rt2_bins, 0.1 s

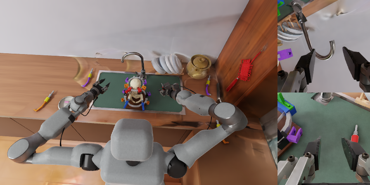R 594 -171 135, 63 39 -67, 56 -83 3, 36. L 547 243 267, 87 -40 -28, 46 86 22, 42. Camera -163 -35 1227, 55 3 -84, 6 -100 0

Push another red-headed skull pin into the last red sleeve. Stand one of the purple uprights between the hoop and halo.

0 136 118 116 131 124 116 163 138 143 121 128 137 136 147
